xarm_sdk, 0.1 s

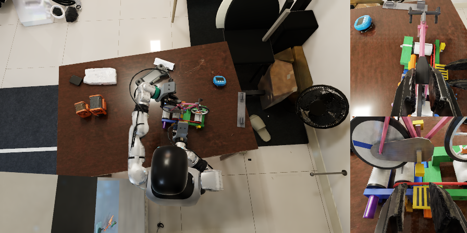R 282 -24 97, 93 -2 -37, -9 -98 -19, 28. L 367 -3 198, -9 -81 -58, -99 10 0, 18. Camera 1 -12 1078, 31 2 -95, 1 -100 -1
right.set_servo_cartesian([282.1, -24.4, 96.5, -153.4, -65.4, -30.0])
right.set_gripper_position(301)
left.set_servo_cartesian([366.9, -2.8, 198.3, 179.7, -54.7, -95.8])
left.set_gripper_position(196)

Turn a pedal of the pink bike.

right.set_servo_cartesian([278.3, -32.2, 105.0, -151.6, -66.3, -32.5])
right.set_gripper_position(302)
left.set_servo_cartesian([365.6, -2.8, 196.3, 179.6, -54.4, -95.9])
left.set_gripper_position(0)
